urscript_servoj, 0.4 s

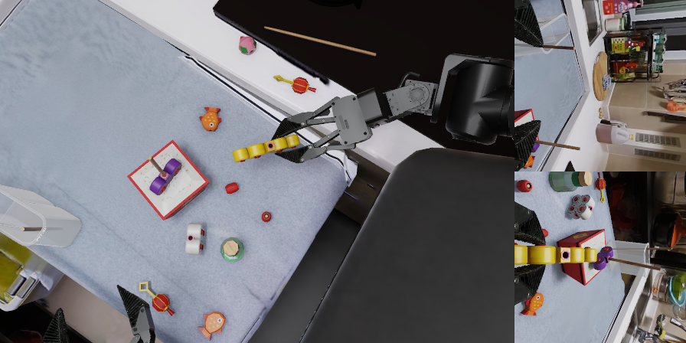R joints 45 -32 -3 -111 -4 -16 30, 271 -187 132, 63 66 -41, 76 -63 16, 22. L joints 42 33 5 -127 23 -3 -19, 367 178 256, 81 -56 -17, -57 -82 0, 84. Camera 176 27 926, 12 -19 -97, -84 -55 0
servoj([0.7867, -0.5602, -0.0482, -1.9341, -0.0648, -0.2742, 0.5170]) # right
rq_move(195) # right
servoj([0.7319, 0.5747, 0.0925, -2.2127, 0.3972, -0.0487, -0.3280]) # left
rq_move(27) # left

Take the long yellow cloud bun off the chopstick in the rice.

servoj([0.7027, -0.5940, 0.0208, -1.9311, -0.0661, 0.0923, 0.5537]) # right
rq_move(255) # right
